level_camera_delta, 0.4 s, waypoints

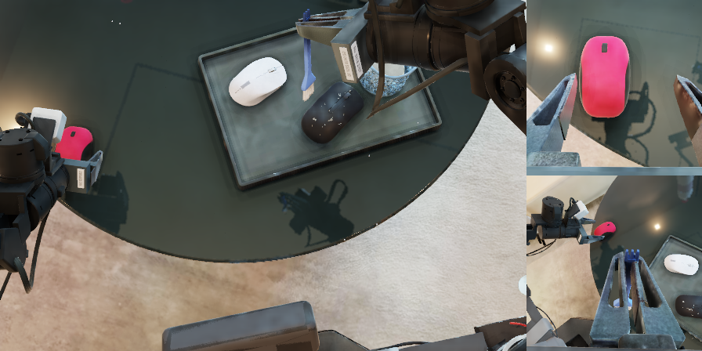R 48 637 306, -79 52 33, 55 38 74, 6. L -296 1005 270, 9 78 62, 99 0 -14, 77. Camera 1081, 0 97 23, 100 0 0

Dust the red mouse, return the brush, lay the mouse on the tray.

R500500500500500500494 L477497498502499500499
